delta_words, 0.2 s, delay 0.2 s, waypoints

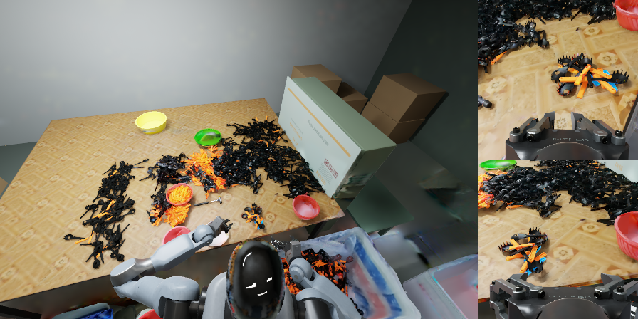R 280 1138 500, -8 60 79, 100 2 8, 103. L -14 1178 599, 43 68 59, 73 12 -67, 24. Camera 1310, 2 71 70, 100 -3 0

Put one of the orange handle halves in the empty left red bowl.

L right 61 down 24 away 54 tipnear 12 cw 16 tipleft 13 close 1
